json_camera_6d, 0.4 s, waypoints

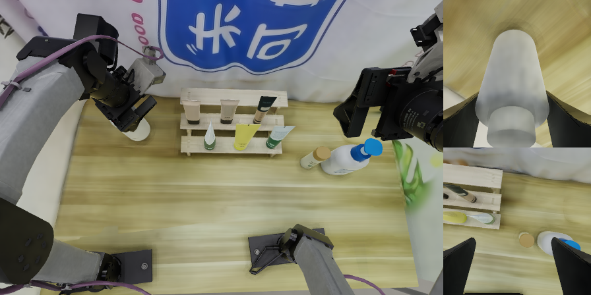R 246 -69 395, -12 -53 84, 99 -10 9, 87. L -241 -77 574, 8 11 99, 69 71 -14, 68. Camera 663, 6 -31 -95
{"right": {"position": [0.246, -0.069, 0.395], "rotation": [-0.034, -0.841, -0.541, 0.992, -0.096, 0.086], "gripper": 0.087}, "left": {"position": [-0.241, -0.077, 0.574], "rotation": [0.722, -0.691, 0.018, 0.687, 0.714, -0.136], "gripper": 0.068}}

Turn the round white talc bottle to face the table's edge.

{"right": {"position": [0.246, -0.069, 0.395], "rotation": [-0.034, -0.841, -0.541, 0.992, -0.095, 0.085], "gripper": 0.087}, "left": {"position": [-0.250, -0.063, 0.562], "rotation": [0.010, -0.993, -0.115, 0.999, 0.006, 0.031], "gripper": 0.052}}
